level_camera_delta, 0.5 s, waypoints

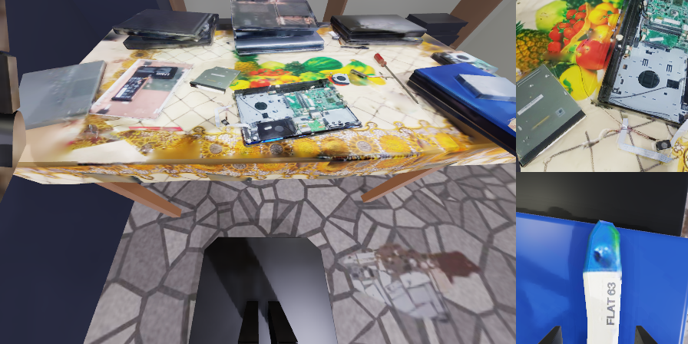R 726 202 286, 46 87 19, 40 -1 -92, 39. L -189 49 399, 67 65 37, 49 -1 -87, 99. Base. Camera 295, 0 87 50, 100 0 0

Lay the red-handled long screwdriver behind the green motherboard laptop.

R484485525496468505501 L500500500500500500500 B500500500
